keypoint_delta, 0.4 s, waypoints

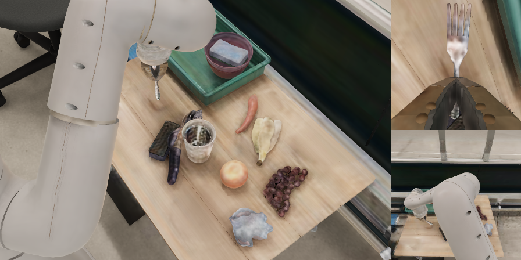R -114 960 855, 0 100 -1, 98 0 18, 9. Camera 1046, 1 82 57, 100 -1 0

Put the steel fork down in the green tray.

R561474602511499501491499504
